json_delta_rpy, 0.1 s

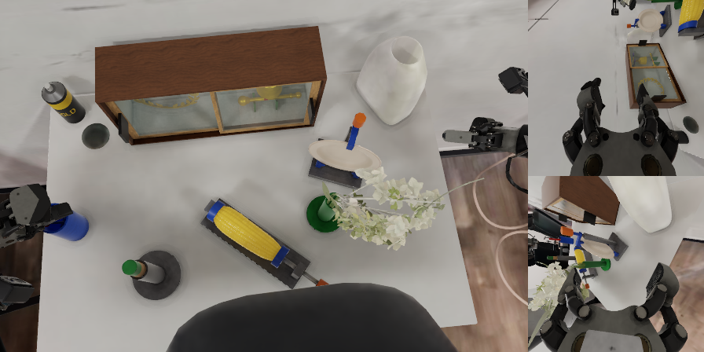R 468 -377 202, 43 68 -59, 27 -72 -64, 119. L 368 325 300, 34 -94 0, 0 0 -100, 60. Camera 188 12 975, 28 -3 -96, -9 -100 0

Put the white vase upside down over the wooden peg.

{"right": {"position": {"x": 12.2, "y": 2.0, "z": -1.3}, "rotation": {"roll": -3.6, "pitch": -1.2, "yaw": 0.9}, "grip": 1.00}}
